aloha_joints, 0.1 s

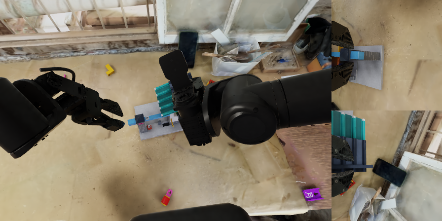R joints -135 -32 121 -132 -151 4 -75, 466 -75 228, 74 -12 -67, 17 -92 34, 19. L joints -87 64 -67 -129 -123 -72 48, 388 140 162, 6 -48 -87, 98 19 -4, 28. Camera 164 16 718, 40 -3 -91, -7 -100 0
[-1.523, 1.125, -1.165, -2.243, -2.140, -1.249, 0.832, 0.29, -2.358, -0.562, 2.116, -2.308, -2.631, 0.063, -1.313, 0.20]

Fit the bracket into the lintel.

[-1.503, 1.177, -1.138, -2.215, -2.117, -1.229, 0.802, 0.22, -2.358, -0.562, 2.116, -2.308, -2.631, 0.063, -1.313, 0.20]
